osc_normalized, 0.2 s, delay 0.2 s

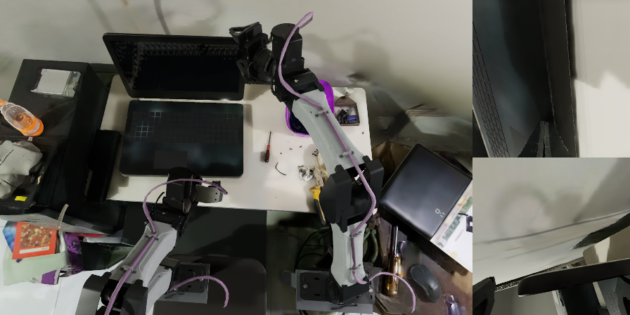R 581 81 379, 64 69 -35, -28 -21 -94, 89. L 288 187 161, 70 -10 -71, -70 11 -71, 0. Camera 56 58 1003, 33 1 -94, 6 -100 1

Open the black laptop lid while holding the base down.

[0.044, 0.006, -0.023, 0.000, 0.007, -0.008, -0.97, 0.000, 0.000, 0.000, 0.000, 0.000, 0.000, 1.00]
